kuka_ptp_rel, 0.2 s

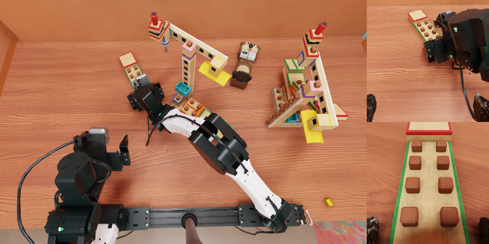R joints 47 146 100 15 18 11, 486 192 22, 78 38 -49, 44 -90 0, 83. L joints -1 26 34 -39 1 0, 224 238 214, 86 -5 -52, -5 -100 1, 89. Camera 60 34 796, 34 -1 -94, -3 -100 0

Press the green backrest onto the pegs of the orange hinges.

R: PTP_REL {A1 -0.14, A2 1.03, A3 1.43, A4 -0.32, A5 -0.12, A6 -0.08}
R: GRIP(83.6)
L: PTP_REL {A1 0.30, A2 0.20, A3 0.02, A4 0.15, A5 0.15, A6 0.15}
L: GRIP(90.7)
